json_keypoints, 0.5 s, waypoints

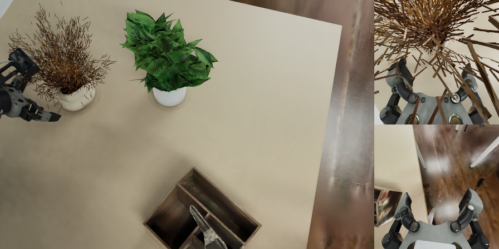R 462 -244 193, 81 13 -58, 14 -99 -3, 121. L 398 577 87, 66 -10 -74, -14 -99 1, 119. Camera 236 7 905, 36 27 -90, 60 -80 0
{"right": {"points": [365.4, -258.9, 262.5, 452.6, -174.0, 195.2, 472.0, -313.2, 191.6]}, "left": {"points": [318.1, 588.7, 176.2, 388.3, 508.1, 87.8, 407.1, 646.0, 86.5]}}

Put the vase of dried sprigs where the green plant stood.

{"left": {"points": [366.6, 580.9, 156.2, 436.1, 500.4, 66.6, 454.7, 639.6, 66.1]}}
